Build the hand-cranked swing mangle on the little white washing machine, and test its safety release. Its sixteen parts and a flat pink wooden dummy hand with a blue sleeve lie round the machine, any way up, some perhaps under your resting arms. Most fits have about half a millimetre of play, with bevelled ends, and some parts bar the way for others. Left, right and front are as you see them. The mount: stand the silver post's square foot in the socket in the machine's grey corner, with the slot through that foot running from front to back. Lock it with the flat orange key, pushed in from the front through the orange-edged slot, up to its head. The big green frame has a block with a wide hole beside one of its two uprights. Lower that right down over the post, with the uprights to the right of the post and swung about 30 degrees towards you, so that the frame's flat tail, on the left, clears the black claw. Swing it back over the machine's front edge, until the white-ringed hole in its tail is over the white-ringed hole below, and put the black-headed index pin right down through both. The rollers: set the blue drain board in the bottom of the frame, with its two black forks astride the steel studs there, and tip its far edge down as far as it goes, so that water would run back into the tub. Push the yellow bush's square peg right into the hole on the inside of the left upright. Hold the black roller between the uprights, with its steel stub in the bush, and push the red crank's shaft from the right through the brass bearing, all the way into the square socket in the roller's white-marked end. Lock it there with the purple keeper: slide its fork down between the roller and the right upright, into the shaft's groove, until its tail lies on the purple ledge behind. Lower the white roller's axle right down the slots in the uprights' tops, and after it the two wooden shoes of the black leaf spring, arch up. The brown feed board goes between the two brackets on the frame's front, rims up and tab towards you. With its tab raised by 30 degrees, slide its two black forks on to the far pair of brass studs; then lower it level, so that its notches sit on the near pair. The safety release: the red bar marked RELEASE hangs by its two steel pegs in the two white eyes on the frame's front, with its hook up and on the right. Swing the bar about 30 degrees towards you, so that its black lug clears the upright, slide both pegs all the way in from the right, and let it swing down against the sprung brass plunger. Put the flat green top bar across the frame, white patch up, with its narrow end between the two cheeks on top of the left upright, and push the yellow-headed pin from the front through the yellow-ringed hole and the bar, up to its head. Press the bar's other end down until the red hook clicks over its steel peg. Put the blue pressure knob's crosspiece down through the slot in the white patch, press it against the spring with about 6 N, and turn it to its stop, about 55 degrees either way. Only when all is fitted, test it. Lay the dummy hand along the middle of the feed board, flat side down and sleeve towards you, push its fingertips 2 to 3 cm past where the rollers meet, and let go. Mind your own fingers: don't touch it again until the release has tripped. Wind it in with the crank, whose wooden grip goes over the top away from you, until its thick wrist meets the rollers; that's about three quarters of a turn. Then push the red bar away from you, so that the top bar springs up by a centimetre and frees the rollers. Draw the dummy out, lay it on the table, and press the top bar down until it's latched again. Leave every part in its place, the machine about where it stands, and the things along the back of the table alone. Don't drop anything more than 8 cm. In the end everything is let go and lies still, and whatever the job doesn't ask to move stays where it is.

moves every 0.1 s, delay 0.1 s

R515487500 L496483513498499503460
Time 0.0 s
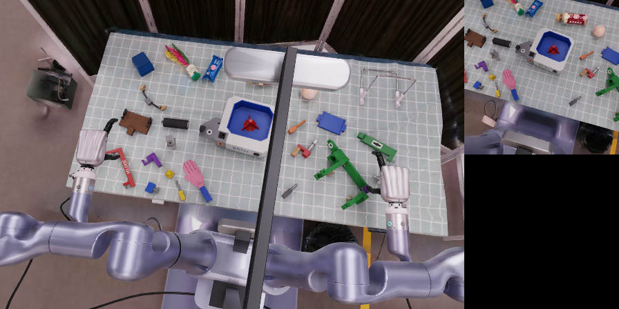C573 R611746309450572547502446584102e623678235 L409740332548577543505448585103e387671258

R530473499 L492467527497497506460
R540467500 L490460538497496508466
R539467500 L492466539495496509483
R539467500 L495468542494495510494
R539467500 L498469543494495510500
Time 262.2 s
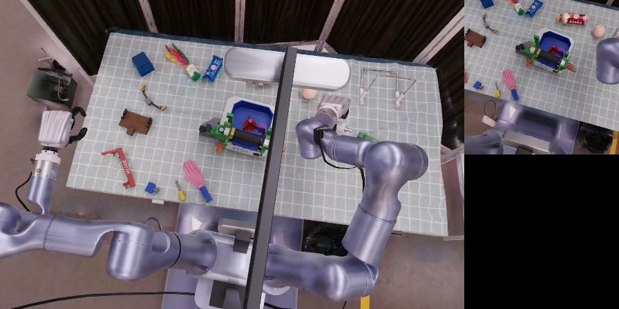C573 R572735346478597489533518593035e575637288 L391723339548576543505448585033e389656260

R475494502
R470493500499499500490
R461492502498498500490
R474494501
R474495500500499500490
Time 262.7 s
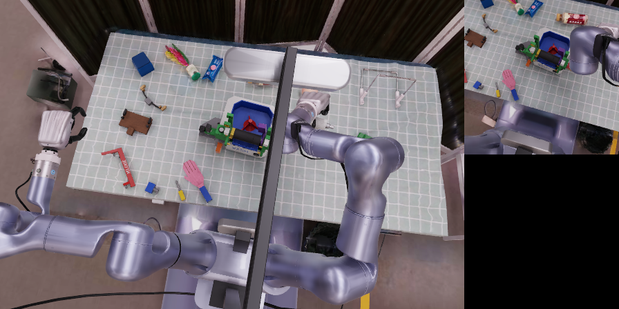C573 R557732347478597486531520593035e565638290 L391723339548576543505448585033e389656260

R470494498499499500490
R461493499498498500490
R475495499
R475496498500499500490
R470495497499499499490
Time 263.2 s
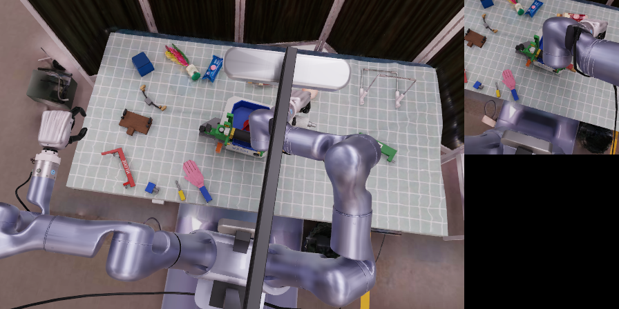C573 R543729346478596484530522593035e556639291 L391723339548576543505448585033e389656260

R461494497498497500490e477509503
R474496498e486508502
R476497497
R471496496
R466496495499498500490
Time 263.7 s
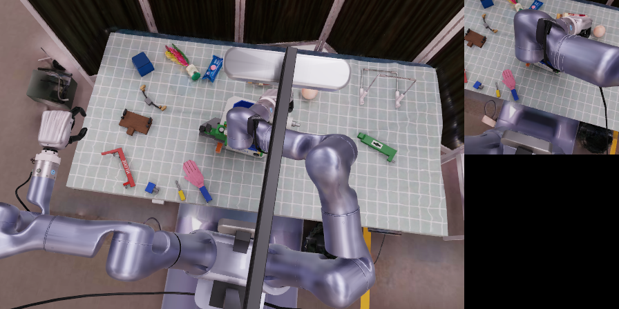C573 R529727345479596482528523593035e547642291 L391723339548576543505448585033e389656260

R474497495
R480499497
R483501497
R486502497499499500490
R488501497
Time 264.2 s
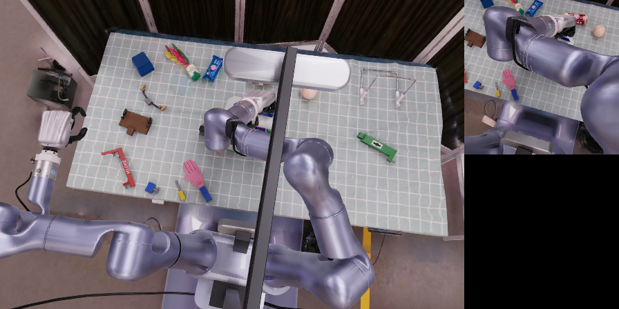C573 R518726344479596481527524593035e538645290 L391723339548576543505448585033e389656260

R491500498
R492501498
R492501498
R492501497
R492500498499499499490
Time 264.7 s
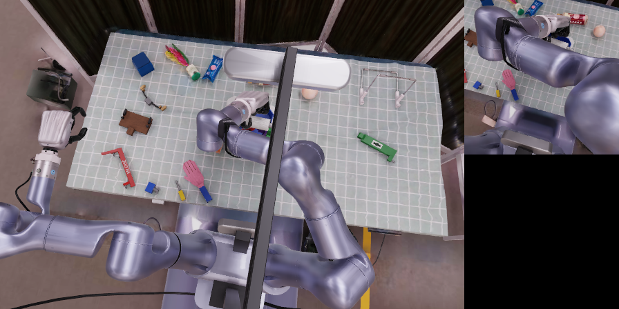C573 R513727343478596481527525593035e534646289 L391723339548576543505448585033e389656260

R495500498
R497500499
hold
hold
hold
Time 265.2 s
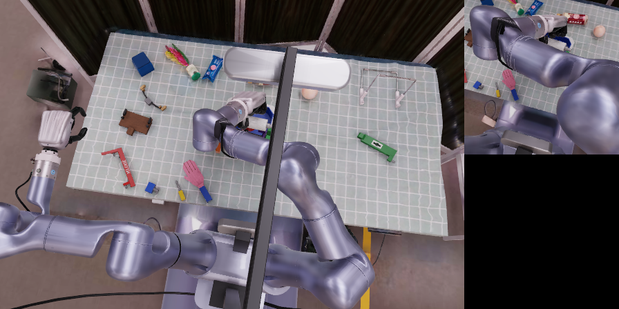C573 R512727343479596480526525593035e532648289 L391723339548576543505448585033e389656260

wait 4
R500503499
R500506499
R500508500500501501490
R501507501
R501507501
R500508501
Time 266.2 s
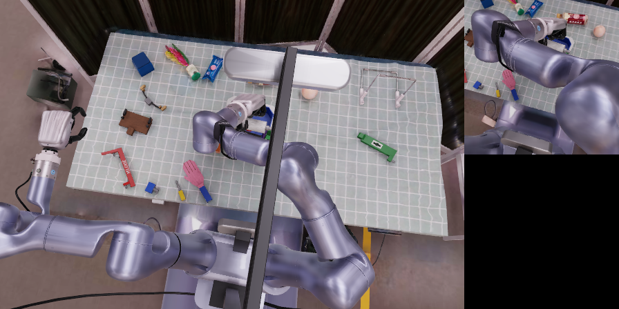C573 R511730343478595480527526593035e532649289 L391723339548576543505448585033e389656260

R500506500
R501505501
R501506501
R501508501
R501508500
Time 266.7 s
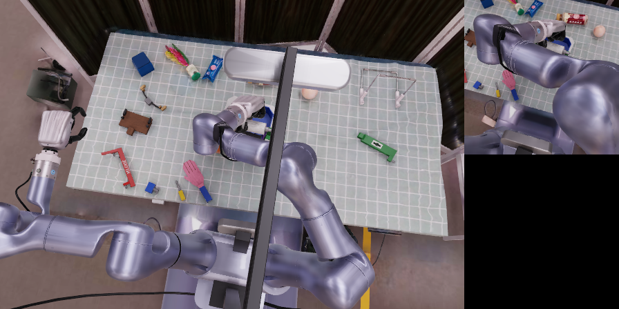C573 R511733343478595480527526593035e532650290 L391723339548576543505448585033e389656260

R501506501501501501490
R501506501
R501507501
R501507500
R500507500
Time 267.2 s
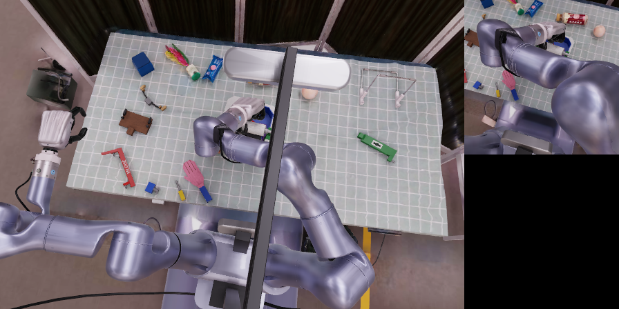C573 R511736343477595481527525593035e531652290 L391723339548576543505448585033e389656260

R499508500
R499506500
R498505501500500502490
R497505501501500504490
R499506501501499506490
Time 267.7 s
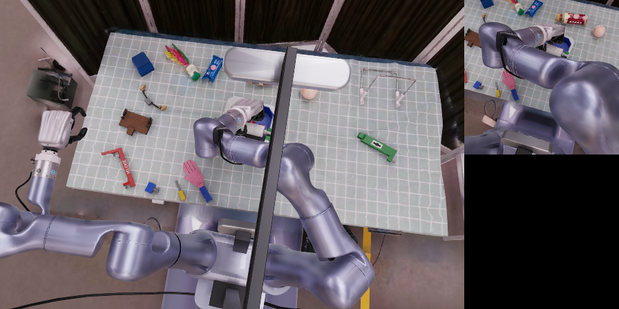C573 R511738343476595481527525593035e532653291 L391723339548576543505448585033e389656260

R500506500502499507490
R500506500502500507490
R501506500501499504490
R501507500500499503490
R500507500
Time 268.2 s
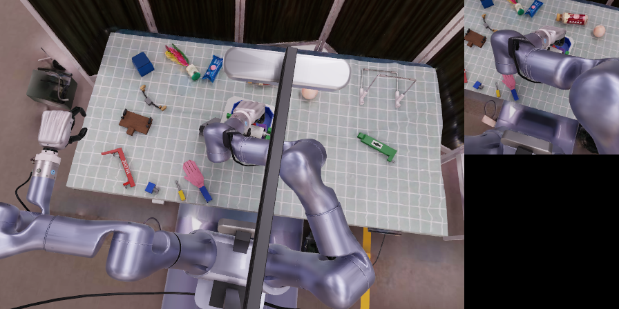C573 R510741343467593484524525594035e537651292 L391723339548576543505448585033e389656260

R500507500
R500508499
R500508499
R501508499
R501508500e503507504
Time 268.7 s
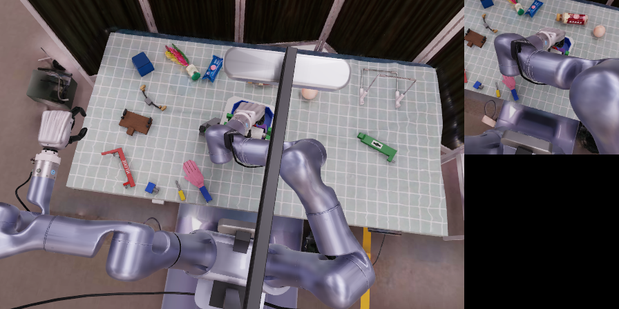C573 R510745343466593484524525594035e537653293 L391723339548576543505448585033e389656260

R500508500
R500508499
R500507499
R501507499
R501508499
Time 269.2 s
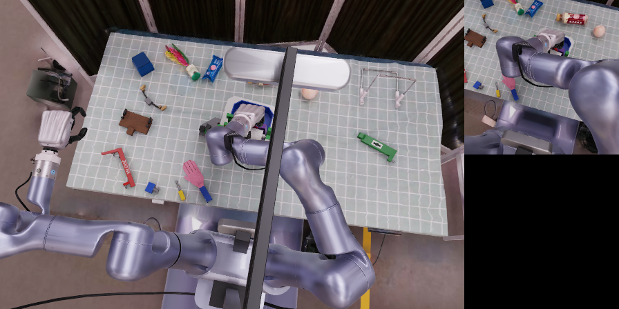C573 R511747343466593484524525594035e537655294 L391723339548576543505448585033e389656260

R500508499
R500505500
R500503500
hold
hold
